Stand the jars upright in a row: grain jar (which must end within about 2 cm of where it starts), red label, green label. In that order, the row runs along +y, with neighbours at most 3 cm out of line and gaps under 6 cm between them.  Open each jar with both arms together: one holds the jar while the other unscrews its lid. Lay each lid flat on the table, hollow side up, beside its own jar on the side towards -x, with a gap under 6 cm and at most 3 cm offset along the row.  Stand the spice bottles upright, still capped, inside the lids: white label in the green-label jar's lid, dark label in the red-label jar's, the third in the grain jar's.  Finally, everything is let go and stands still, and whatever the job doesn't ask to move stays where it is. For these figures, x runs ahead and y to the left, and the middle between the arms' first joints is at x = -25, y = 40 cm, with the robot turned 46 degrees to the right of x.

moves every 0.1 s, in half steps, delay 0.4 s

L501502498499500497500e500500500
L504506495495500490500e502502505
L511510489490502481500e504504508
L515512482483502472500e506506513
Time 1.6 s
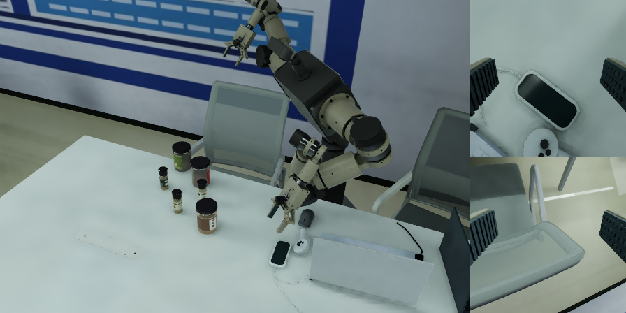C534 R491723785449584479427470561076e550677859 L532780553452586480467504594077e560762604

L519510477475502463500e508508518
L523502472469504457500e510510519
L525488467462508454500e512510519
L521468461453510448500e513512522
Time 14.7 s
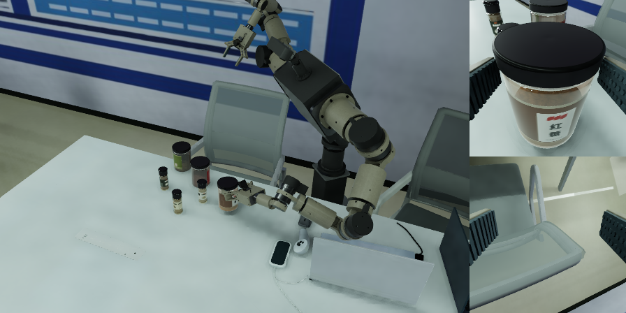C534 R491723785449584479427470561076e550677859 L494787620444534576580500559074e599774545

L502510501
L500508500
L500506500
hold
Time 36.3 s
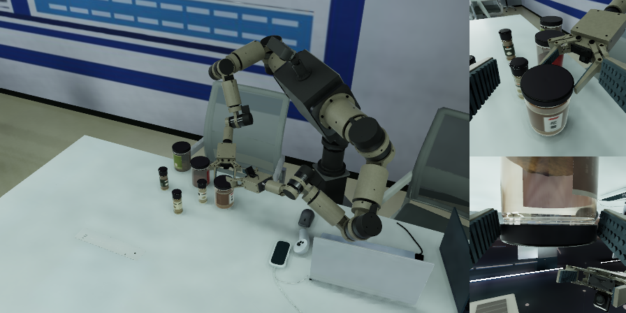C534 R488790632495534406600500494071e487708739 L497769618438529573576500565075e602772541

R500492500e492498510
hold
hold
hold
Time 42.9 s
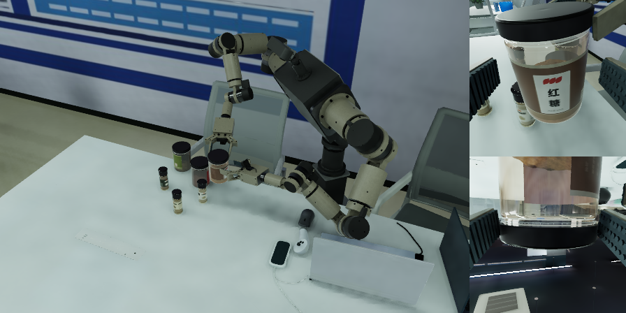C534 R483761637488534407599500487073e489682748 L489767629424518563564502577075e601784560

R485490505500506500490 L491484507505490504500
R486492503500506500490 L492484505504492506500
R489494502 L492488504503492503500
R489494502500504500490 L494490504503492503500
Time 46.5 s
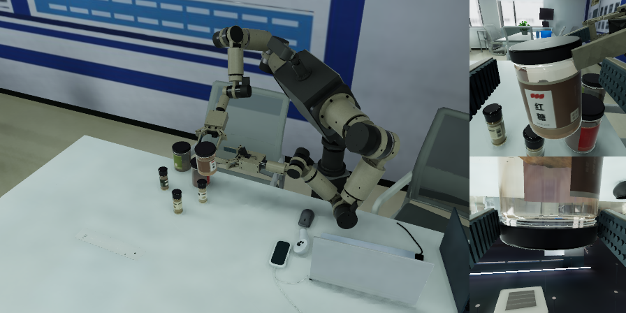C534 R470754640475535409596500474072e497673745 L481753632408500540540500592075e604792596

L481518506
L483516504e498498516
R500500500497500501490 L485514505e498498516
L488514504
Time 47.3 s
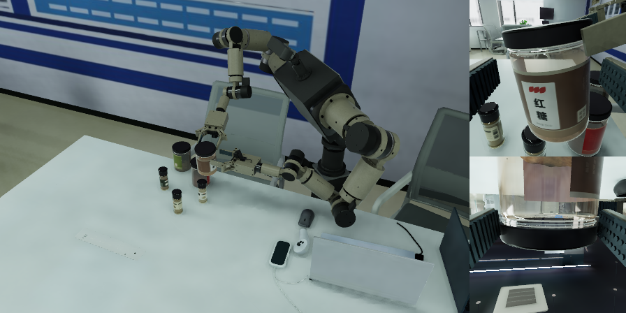C534 R470754639475533409596500474072e496674745 L476758633408500540540500592075e603792599

R500502500496500500490 L490500505
L490500505
L490500505
R500500500496500500490 L492500504e496498516
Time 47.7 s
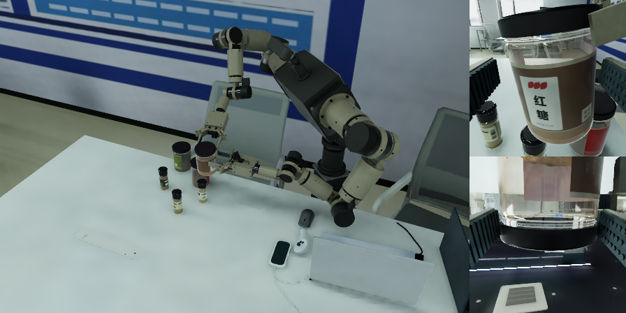C534 R470754639475532409596500474072e496675745 L474760634408500540540500592075e602792599

L495500502e499498515
R500502500496500500490 L495500502
L493500502
L495500502
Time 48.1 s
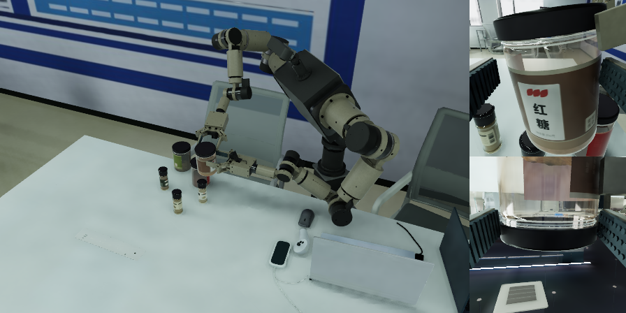C534 R470754639475530408596500474072e495676745 L472760635408500540540500592075e601791600

R500500500496500500490 L495500502
L495500502
R500500500497500501490 L495498502
R500500500495500502490 L496498500
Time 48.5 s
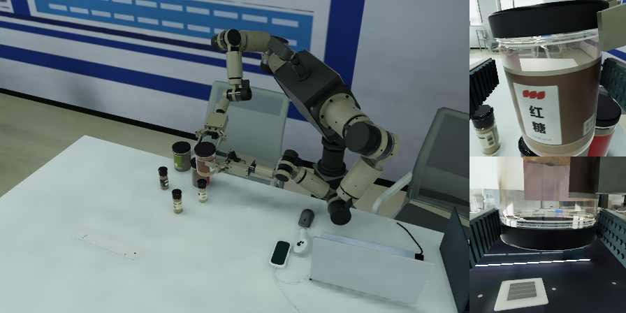C534 R470754639475529408596500474071e494677745 L471760636408500540540500592077e600791602

L496500500
L495500502
R500500500496500500490
L497500501
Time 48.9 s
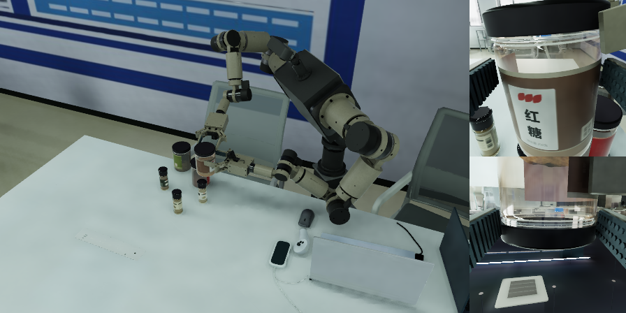C534 R470754639474526407596500473071e494678745 L470760636408500540540500592077e599790602

R501500498497500503490 L497500503
R501500498495500502490 L495498502e500498513
Re485516505 L495500502e499498515
hold
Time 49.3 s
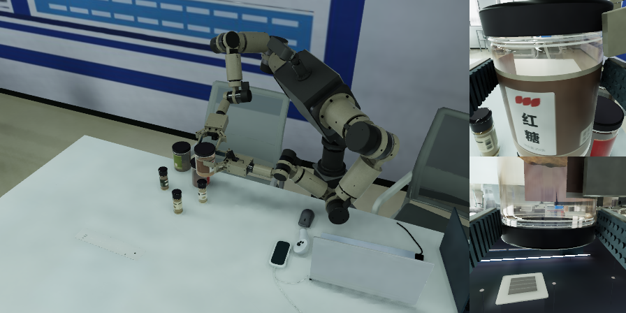C534 R470754640474525406596500473070e493680745 L469760636408500540540500592078e598790603

R500500500493500502490
R500500500490500503490
L500500500500500500460
hold
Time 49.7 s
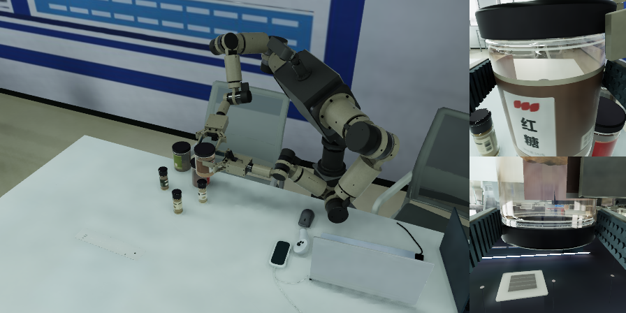C534 R470754639474523406596500473070e491681745 L468760637408500540540500592079e598790604

hold
hold
hold
hold
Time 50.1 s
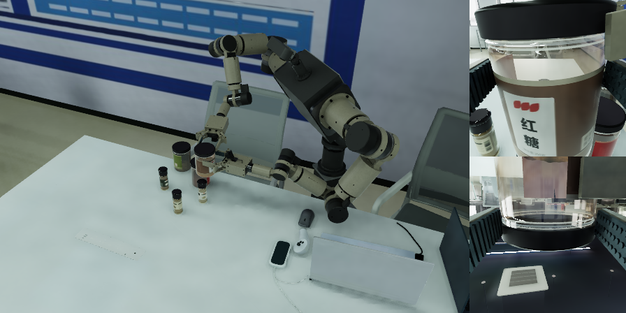C534 R470754639474519405596500473070e490684745 L468761637408500540540500592079e598790604

hold
hold
hold
R500500500500500500514
R500500500500500500507
R500498500497500501506
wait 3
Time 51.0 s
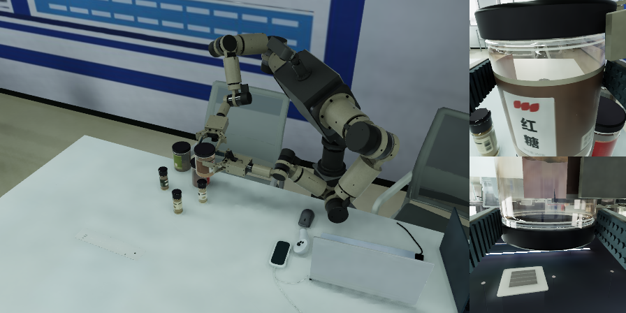C534 R470754639474520405596500473072e490684745 L468761637408500540540500592079e598790604

hold
R499500497503500499500
R500502496507500498500
R500498496507500498500
hold
R499498497504500500500
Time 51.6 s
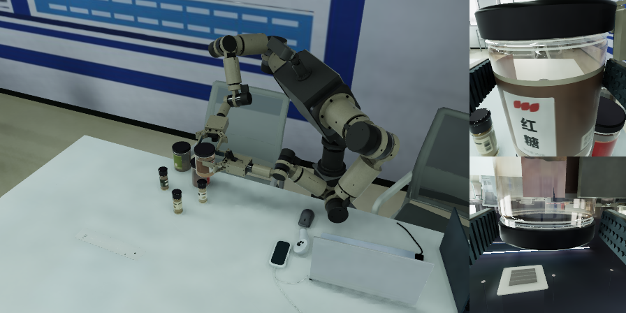C534 R470754639474519405596500474075e490684745 L468761637408500540540500592079e598790604

R500500496507500498500
R498500493508500496500
R500500496
hold
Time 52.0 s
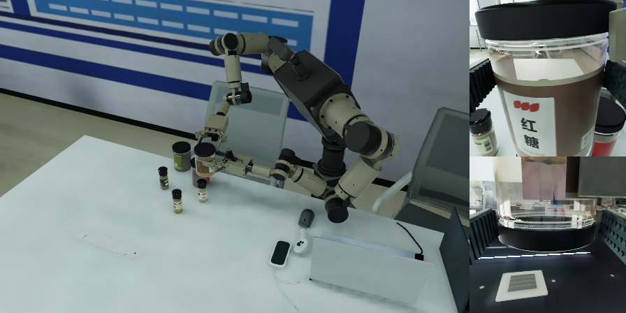C534 R470755639474523406596500474075e491681745 L468760637408500540540500592079e598790604

hold
R500500500500500500460
R500500500500500500460
R501500498500500500460
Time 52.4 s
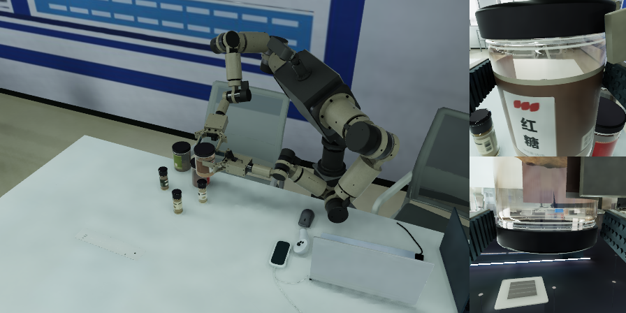C534 R470755638475527407596500473077e493679745 L468760636408500540540500592079e598790604

R501500498500500500460
R503500499502500501460
hold
R500500500500498500490
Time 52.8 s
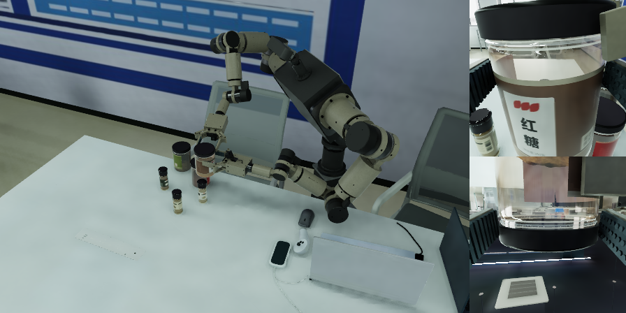C534 R469755638474527407596500473074e493679745 L468760636408500540540500592079e598790604

R500500500501496498490e487504512 L499500502500502500490
R500500500501496498490 L499500502500504500490
R500500500500496500490 L500498500500506500490
R500502500500496500490
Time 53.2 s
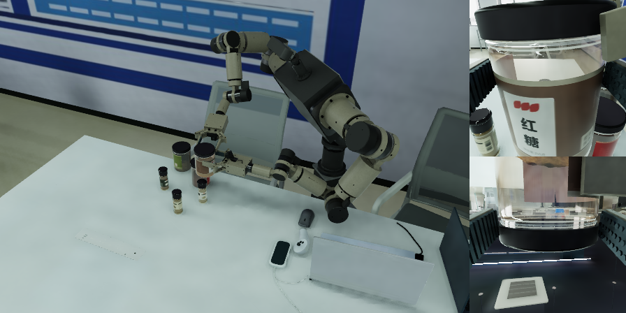C534 R469755638474527407596501473074e493679745 L468760636408500540540499592079e598790604

R500500500500494500490 L500500500497504501490
R500500500501494498490 L500500500499508502490
R498502499501494498490 L500500500500508500490
R500502500500494500490 L500500500498506499490
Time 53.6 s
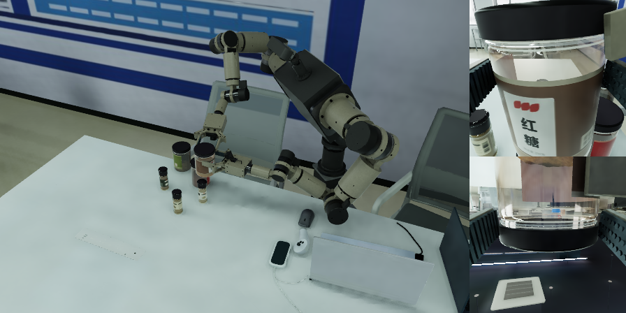C534 R469754638477527407597500476073e491680747 L468760636409500542542499591079e596790601

R500500500500496500490
R500500500500496500490 L500498500499504502490
hold
hold
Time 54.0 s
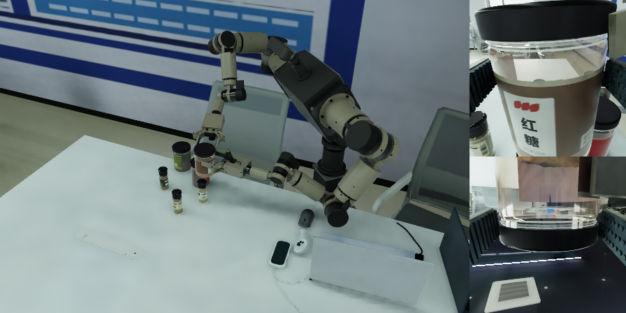C534 R469755638482528406598500481073e488681750 L468760636412500547547499588079e595790596

hold
hold
R500502500501498498490 L499500502500502500490
R500502500501494498490 L500500500500504500490
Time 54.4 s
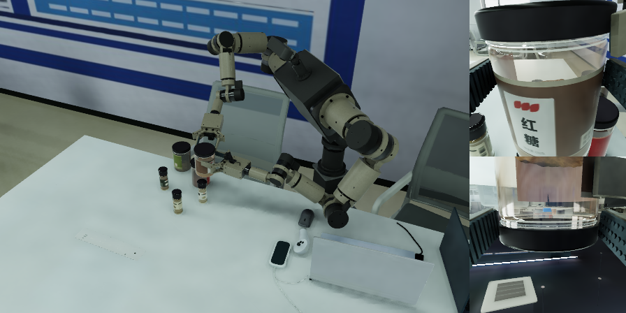C534 R469754638484527405599501483073e487682751 L468760636413500549549500587079e594789593

R500500500500492500490 L500500500500508500490
R498500499500492500490 L500500500500508500490
R498502499501492498490 L500498500497510501490
R497502501501490498490 L500498500497512501490
R497502501501488498490 L498498499499512502490
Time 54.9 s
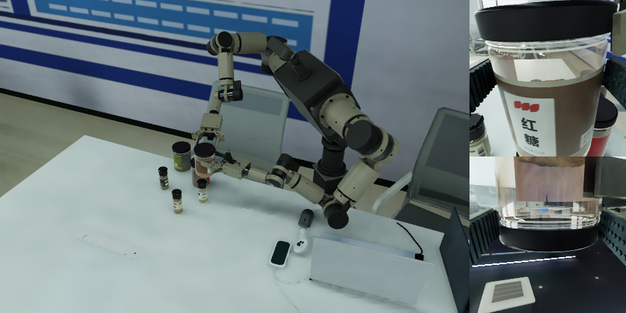C534 R469754638487527405599500487073e485683753 L468761636414500551551499586079e593789590

R497502501501488498490 L500498500500512500490
R498502499500488500490 L500498500497512501490
R498502499500488500490 L498498499499512502490
R497502501501486498490 L498498499500514500490
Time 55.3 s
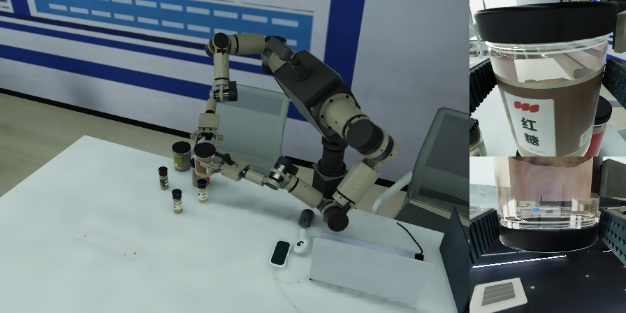C534 R469754638495527404600500495073e481686757 L468761636418500558558499582079e590787583

R497502501501486498490 L500498500499516502490
R496504500500486500490 L499498497499516502490
R496504500502484501490 L499498497500518500490
R496504500503482499490 L498496499500518500490
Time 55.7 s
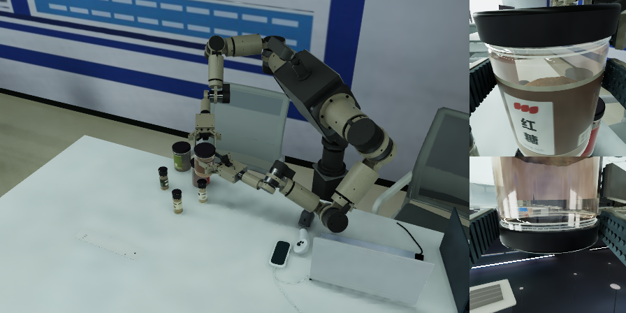C534 R469754638505527404600500505073e477692762 L468761636425500566566499575079e587784575

R494504500502482501490 L497496497500518500490
R494506500502482501490 L497498497500518500490
R496504499500482500490 L497496497500518500490
R496504499499484502490 L498496499500516500490
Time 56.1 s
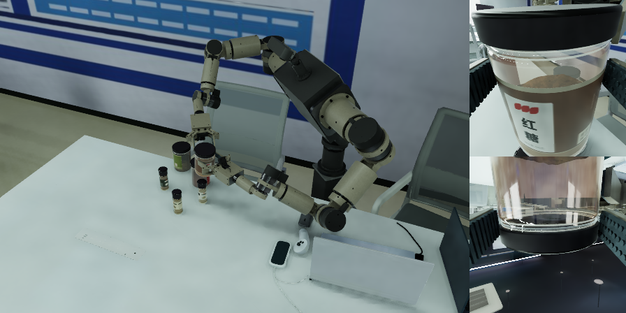C534 R469754638518527405598499518073e475697763 L468761637435500576576500565079e581779569

R496504499501486503490 L498496499500514500490
R498502499502488501490 L500498500502512501490
R498502499500492500490 L498498499502510501490
R496502499500494500490 L498498499500506500490
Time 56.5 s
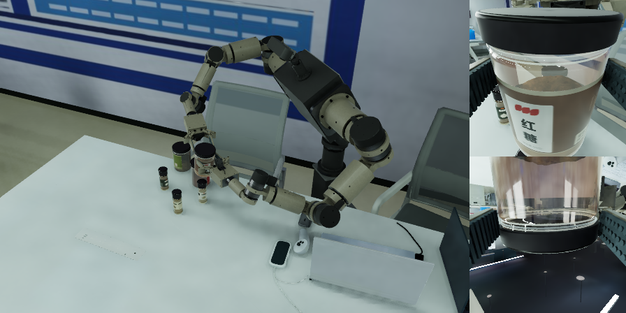C534 R468755638532527409595499533073e476703757 L468761637446500584584500554078e574773567

R496502499 L498496499500504500490
R499502497
hold
hold
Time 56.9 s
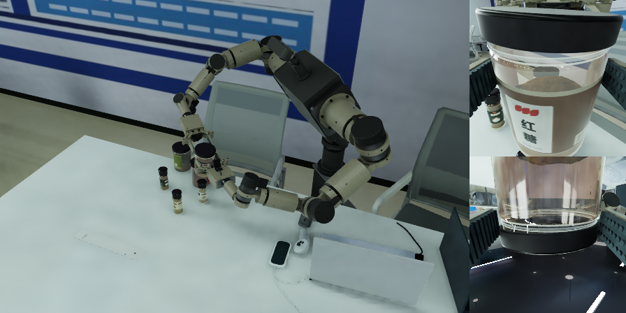C534 R468755638539527412591500541073e478709752 L468761637454500589589500546078e569769567

hold
R498496499
R499494497
R501484496497500501490
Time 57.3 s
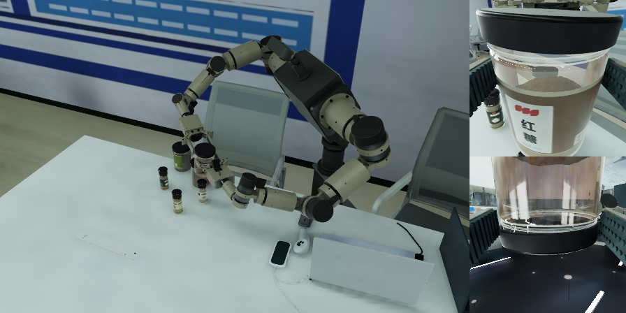C534 R468755638540527412591499541073e478710751 L468761637455500589589500545078e568768567

R501474496494500498490
R500470496493500497490
R497482497
R497480497491500497490
R498472495481500493490
R498482495485502494490
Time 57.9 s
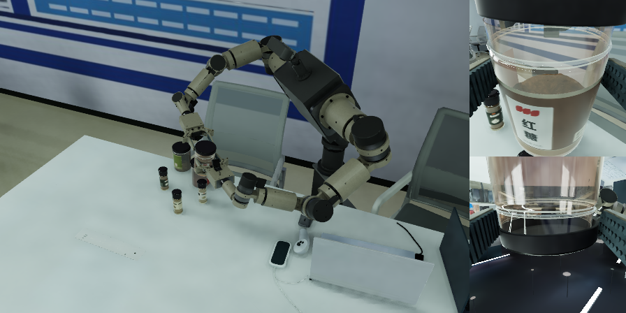C534 R469751637541525412591500542073e478710751 L468760637455500589589500545078e568768567

R499496497
R498498499
R496498499
R496500499
